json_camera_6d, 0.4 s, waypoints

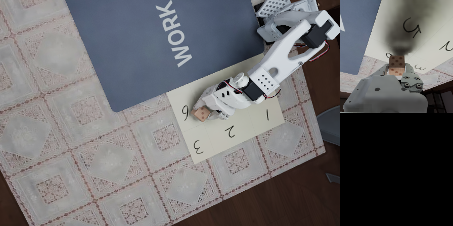R 73 -4 728, -52 23 82, 73 62 29, 28. Camera 737, 22 14 -97
{"arm": {"position": [0.073, -0.004, 0.728], "rotation": [0.444, -0.752, 0.488, 0.729, 0.619, 0.290], "gripper": 0.028}}

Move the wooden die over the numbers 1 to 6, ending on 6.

{"arm": {"position": [0.051, 0.005, 0.732], "rotation": [0.462, -0.736, 0.494, 0.710, 0.641, 0.292], "gripper": 0.000}}
